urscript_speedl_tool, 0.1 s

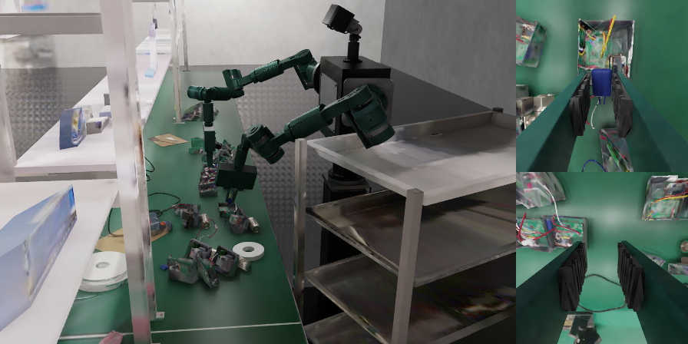R -206 708 2065, 0 100 4, 14 4 -99, 26. L -113 805 1896, -22 92 33, 97 17 17, 20. Camera 891, 0 34 94, 100 0 0

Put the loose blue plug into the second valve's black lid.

speedl(in_tool([0.000, 0.000, 0.000, 0.00, 0.00, 0.00]), a=5) # right
rq_move(174) # right
speedl(in_tool([0.012, -0.019, 0.151, 0.18, 0.26, -0.06]), a=5) # left
rq_move(204) # left
